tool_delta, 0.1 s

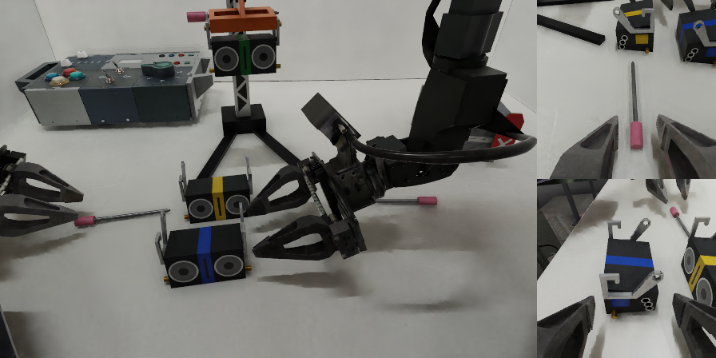R -14 272 263, -92 34 -18, -15 12 98, 66. L -264 280 313, 88 43 21, 22 2 -97, 31. Camera 315, -1 61 79, 100 2 0

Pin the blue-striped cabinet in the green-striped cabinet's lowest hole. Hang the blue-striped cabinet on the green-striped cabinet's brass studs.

R500498499501500500501 L500500500500500500499
